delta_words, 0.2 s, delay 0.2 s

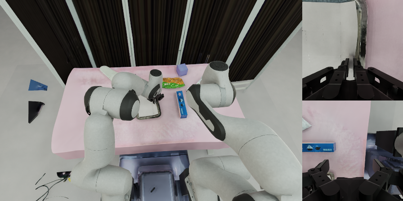R 260 789 445, 1 100 -1, 10 -1 -100, 85. L 25 1060 655, 0 100 0, 99 0 16, 9. Camera 1101, 0 85 53, 100 1 0

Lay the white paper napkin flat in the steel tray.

L left 2 up 1 near 1 tipaway 0 close 9
